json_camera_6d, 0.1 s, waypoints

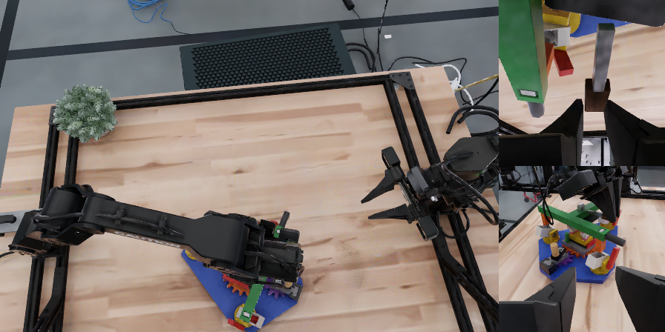R 232 80 725, -89 41 20, -30 -86 40, 29. L 16 117 774, 22 -13 97, -96 -19 19, 13. Camera 884, -2 -41 -91
{"right": {"position": [0.232, 0.080, 0.725], "rotation": [-0.335, -0.296, -0.895, -0.304, -0.865, 0.399], "gripper": 0.029}, "left": {"position": [0.016, 0.117, 0.774], "rotation": [-0.159, 0.973, 0.170, -0.962, -0.191, 0.193], "gripper": 0.013}}

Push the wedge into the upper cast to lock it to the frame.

{"right": {"position": [0.232, 0.080, 0.725], "rotation": [-0.336, -0.295, -0.895, -0.305, -0.864, 0.399], "gripper": 0.029}, "left": {"position": [0.021, 0.122, 0.767], "rotation": [-0.292, 0.923, 0.249, -0.925, -0.339, 0.171], "gripper": 0.000}}
